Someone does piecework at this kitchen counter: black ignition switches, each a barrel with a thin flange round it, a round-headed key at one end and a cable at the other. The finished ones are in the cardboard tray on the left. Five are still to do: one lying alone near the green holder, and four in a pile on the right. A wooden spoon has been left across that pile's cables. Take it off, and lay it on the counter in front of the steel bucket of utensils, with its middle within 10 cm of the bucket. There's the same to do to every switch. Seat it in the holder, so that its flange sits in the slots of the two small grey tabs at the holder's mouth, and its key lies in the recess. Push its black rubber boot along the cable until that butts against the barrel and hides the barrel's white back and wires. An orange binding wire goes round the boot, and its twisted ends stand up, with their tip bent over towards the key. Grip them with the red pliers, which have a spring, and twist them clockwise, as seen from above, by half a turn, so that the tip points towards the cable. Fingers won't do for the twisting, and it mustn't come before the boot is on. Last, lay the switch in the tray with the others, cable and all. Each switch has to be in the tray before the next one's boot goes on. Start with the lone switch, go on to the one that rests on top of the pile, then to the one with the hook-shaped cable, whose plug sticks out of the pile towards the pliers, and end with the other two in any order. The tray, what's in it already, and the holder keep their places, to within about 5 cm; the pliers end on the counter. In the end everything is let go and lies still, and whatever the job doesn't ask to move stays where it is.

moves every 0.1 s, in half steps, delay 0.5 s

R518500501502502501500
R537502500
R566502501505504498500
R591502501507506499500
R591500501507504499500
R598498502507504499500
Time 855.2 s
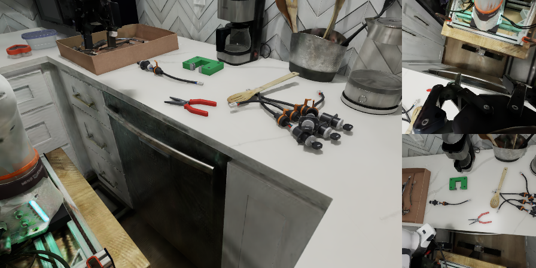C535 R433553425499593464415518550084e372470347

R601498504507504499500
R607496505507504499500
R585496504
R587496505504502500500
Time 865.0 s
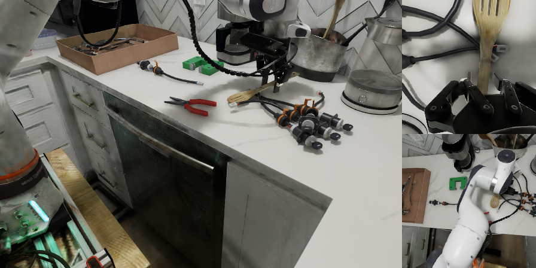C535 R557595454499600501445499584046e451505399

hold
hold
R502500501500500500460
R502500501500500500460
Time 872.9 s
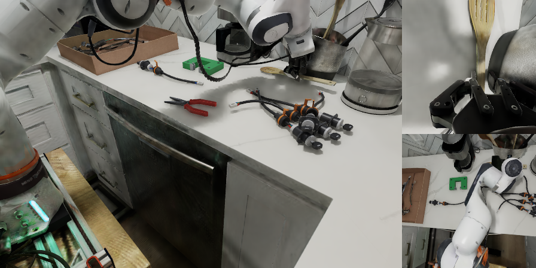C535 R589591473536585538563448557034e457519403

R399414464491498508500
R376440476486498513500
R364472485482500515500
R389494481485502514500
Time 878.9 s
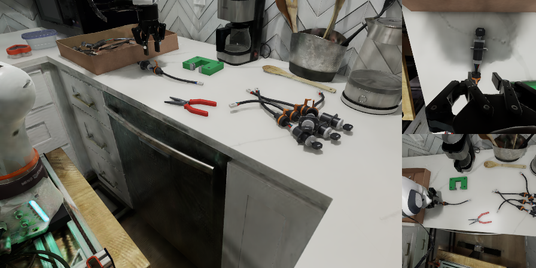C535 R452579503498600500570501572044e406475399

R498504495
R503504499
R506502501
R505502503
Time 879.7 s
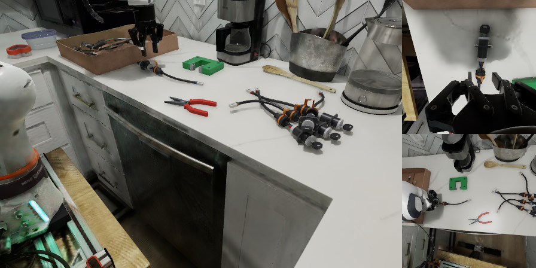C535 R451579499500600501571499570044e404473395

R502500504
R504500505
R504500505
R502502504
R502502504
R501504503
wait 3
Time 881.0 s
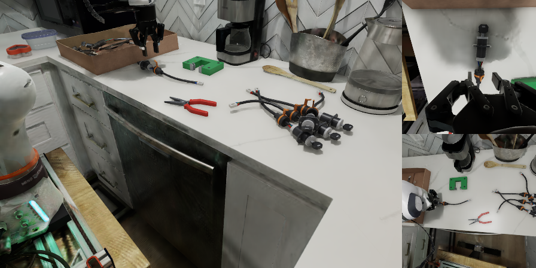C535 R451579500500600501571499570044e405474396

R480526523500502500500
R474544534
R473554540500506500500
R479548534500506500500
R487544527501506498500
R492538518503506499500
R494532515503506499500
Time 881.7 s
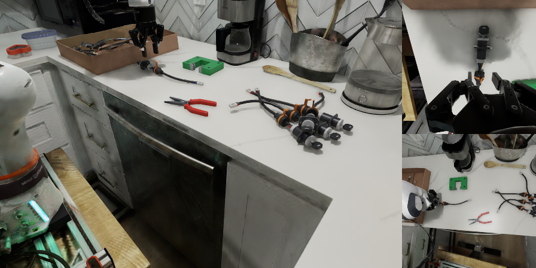C535 R449582502500600500571500571044e405475399

R494524510503506499500
R493522508504506500500
R493520508503506502500
R493520505503506502500
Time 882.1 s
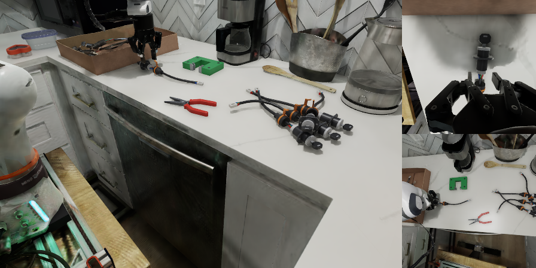C535 R448589505501600499571500570044e405477403

R493522505503506502500
R493524505503506502500
R492520502503506502500
R492514502503506502500
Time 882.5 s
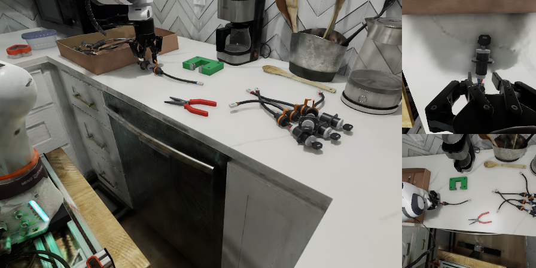C535 R448592506501600499571500570044e405479405

R490508501503506502500
R490504501503506502500
R490502501503506502500
R490502501503506502500
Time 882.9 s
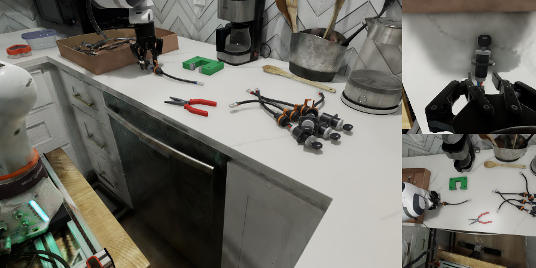C535 R448595506501600499571500570044e406479406

R491502500
R492502498503502502460
R496500495502502501460
R498498496501502503460
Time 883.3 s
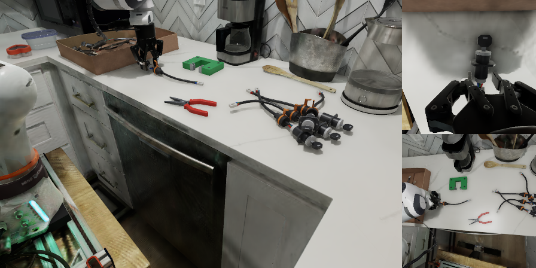C535 R448595506501600499571500570044e406480406

R498494496501500503469
R498494496502500501473
R498494496500498500473
R498494496500498500473
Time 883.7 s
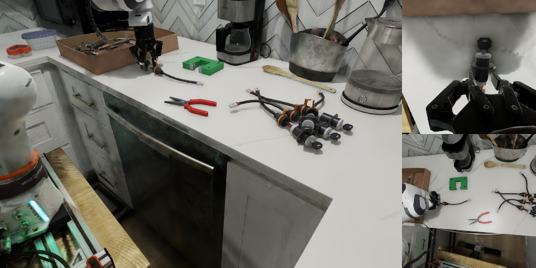C535 R447596506501600500573499569031e406480406

R498494499
R500496500
hold
hold
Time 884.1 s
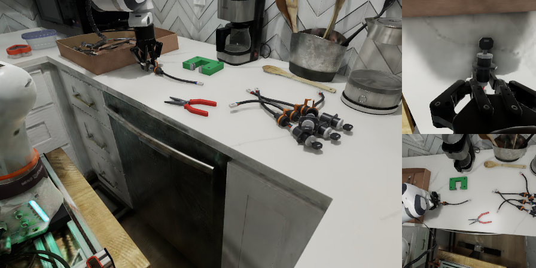C535 R447596506501600500573499568027e406479406

hold
hold
hold
hold
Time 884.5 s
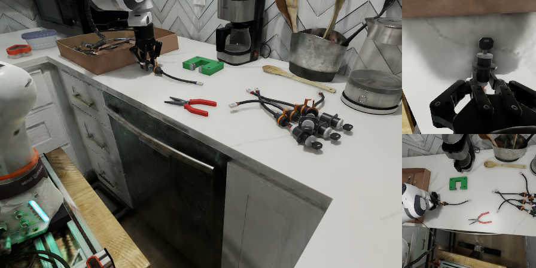C535 R447596506501600501573499568027e406479405

R501472498
R501446498
R506404497500506500490
R514370496498510499490
R532390493498528499490
R551424487498544499490
R565468486496556500490
R570498487496560500490
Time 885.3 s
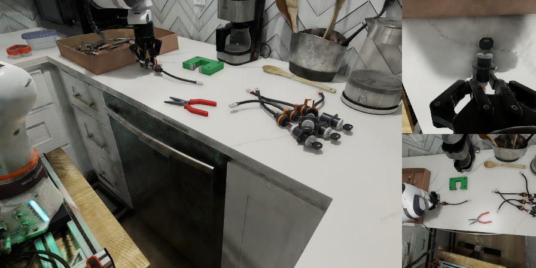C535 R447591506500600501573499568027e405478403

R568508490496562500490
R566512496497562501490
R566512501496564502490
R568510502496564502490
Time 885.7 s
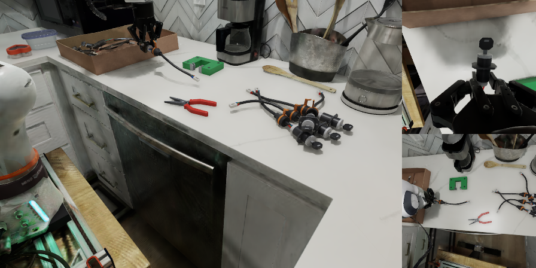C535 R452576504501600502582498557027e405475398

R570510503496564502490
R570510503496564500490
R568510502496564500490
R568510502497564501490
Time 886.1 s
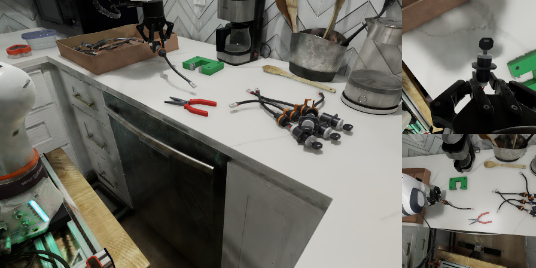C535 R461576501501600502595499531027e407475398

R568510502497564501490
R570510503497564501490
R571510501497564501490
R570510503497564501490
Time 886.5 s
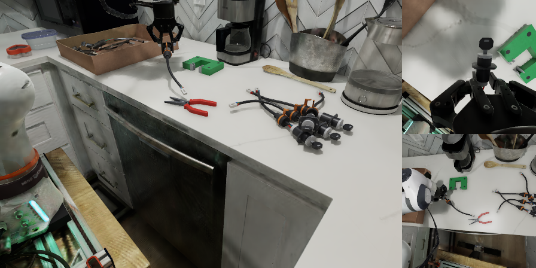C535 R470577498501600501600499502027e409477400

R569514504497560501490e476546579
R564516509496554500490
R553514516493544496490
R538520522492532493490e463556585
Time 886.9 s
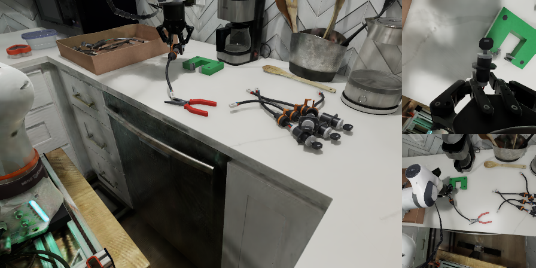C535 R479578496500600501596500473027e411479403

R527524525492520493490
R521524523492512493490
R520520521494510494490
R520516518494508494490e476542551
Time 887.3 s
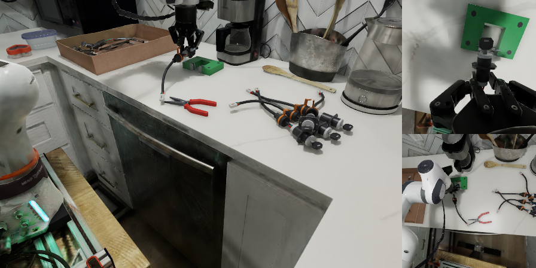C535 R487579493497600503585504448027e409482409

R519514515496508495490e473542551
R516514516497506494490
R515512518495502493490
R512506516495500493490
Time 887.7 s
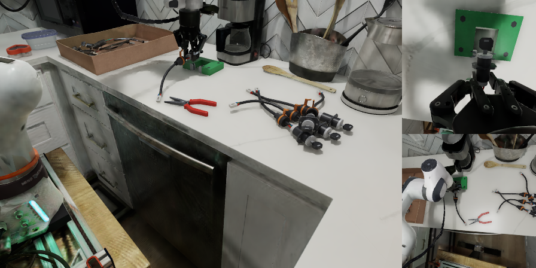C535 R489583495498600501582503443027e406487416

R513500514497500494490e485528531
R513496514e487526527
R511494513
R509496512496498495490
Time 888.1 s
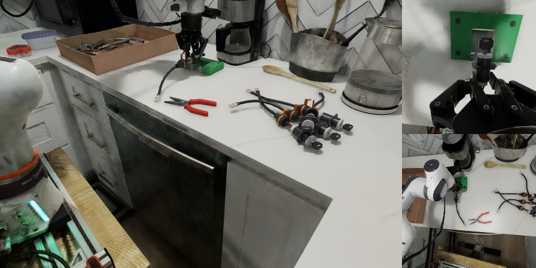C535 R490586495498600501579503439027e404489419

R507496511
R507498508
R504500505
hold
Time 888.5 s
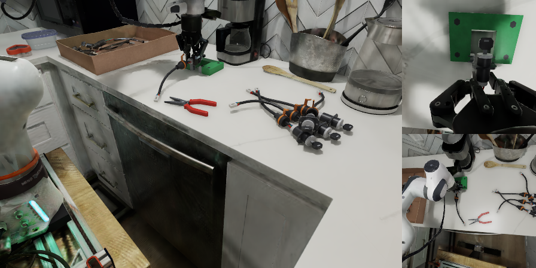C535 R491586495499600501579502439027e403491421

hold
hold
hold
hold
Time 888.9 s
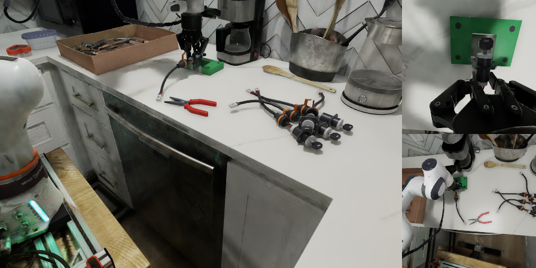C535 R492586497501600499580499440027e402493423

hold
hold
hold
hold
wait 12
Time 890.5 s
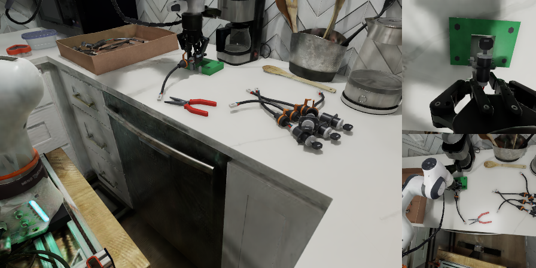C535 R492586497501600499580499440027e402494424

hold
hold
hold
hold
hold
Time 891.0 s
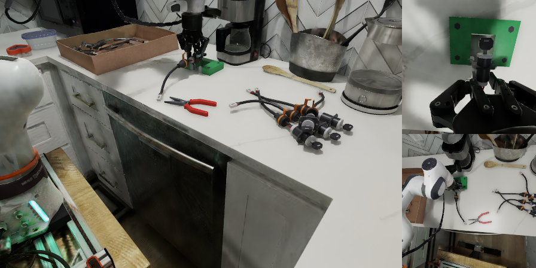C535 R492586497500600499580500439027e402493423

R501504498500502500490
R498506496499504502490
R498506496
R498504499e490510510
R499510502e487516515
R500516500
R505524496
R509530496496500495490
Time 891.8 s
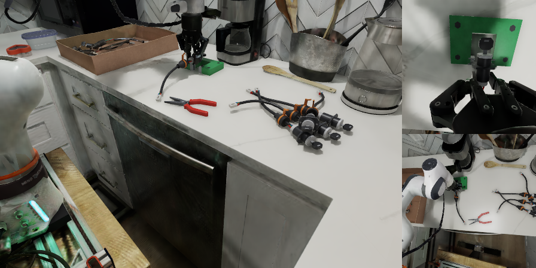C535 R491587496500600499579500439027e402493423

R511532497496500495490e474542538
R514534499497500494490e470546541
R514532499495500493490
R513532498493498492490
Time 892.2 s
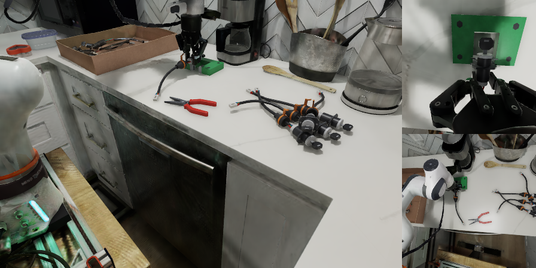C535 R490588497497600501579503438027e401494424

R512530495492498493490
R509530496494498494490e476544535
R505534498494500494490e475548536
R504532500494500494490
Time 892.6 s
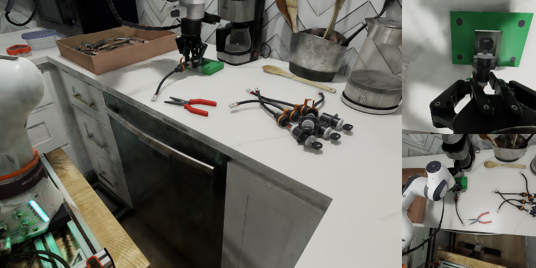C535 R490591497497600502578504438027e400496426

R505524498491498495490
R504514500493498496490
R503508499495498497490
R503504499495498497490
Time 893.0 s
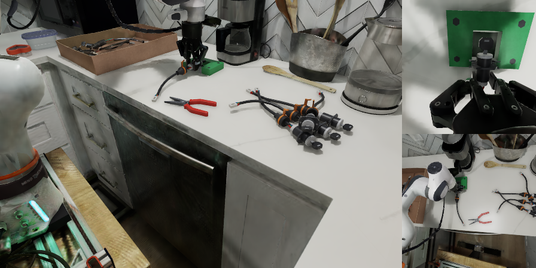C535 R491593496497600502578504438027e398498428

R503504499495498497490
R503504499495498497490
R503504499
R503504499
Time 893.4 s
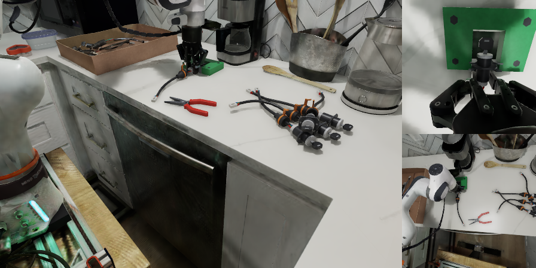C535 R491596496498600501578502438027e397501430

R503504499
R503504499
R503504499
R503504499
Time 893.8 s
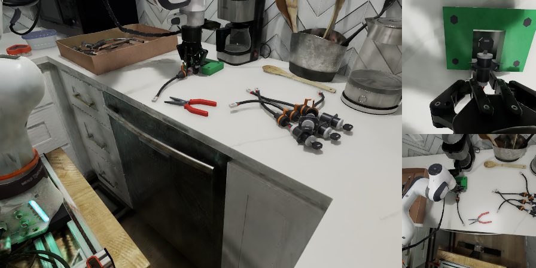C535 R491596496499600500579501438027e396502431

R503504499
R503504499
R503504499
R503504499
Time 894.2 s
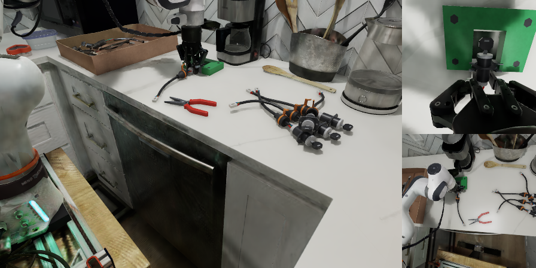C535 R491596496499600499579500438027e396503431

R503504499
R500498500500500500519
R498494499500500500519
R498494499500500500519
R498492499500500500511e487508507
R487478486503502499500e470494497
R479462472504504498500
R465468457
R452478447
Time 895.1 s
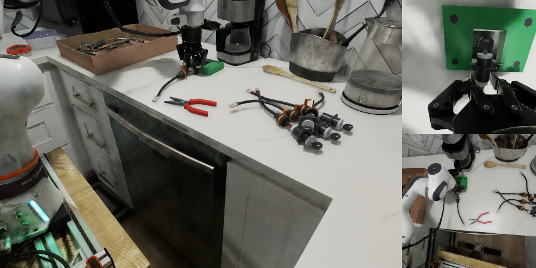C535 R491597496499600498579499438043e395503431

R445496446
R448508450506502501500e438470472
R462504465507502499500e455476477
R478498478507502499500
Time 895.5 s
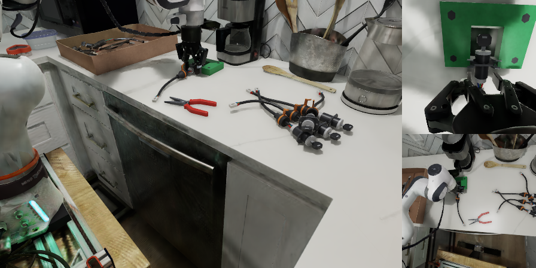C535 R490594493500600498578499437046e392503431

R493494489
R498492496
R501490498
R500490500
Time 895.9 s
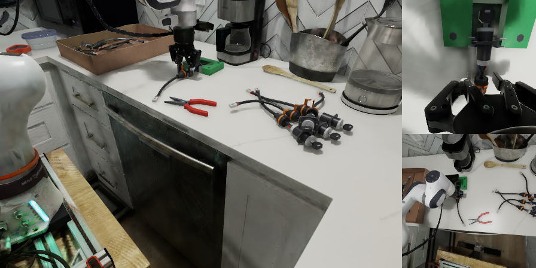C535 R483596486499600498578499437046e384501430

R497490501505500498460
R493492501504500500460
R492494502503500502460
R495496502501500503467
